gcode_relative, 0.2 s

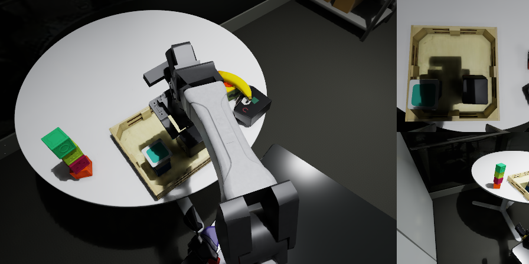R 409 -236 203, 41 -11 -90, -19 -98 4, 72. Camera 160 12 767, 33 -39 -86, -75 -66 1

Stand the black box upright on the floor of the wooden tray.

M2
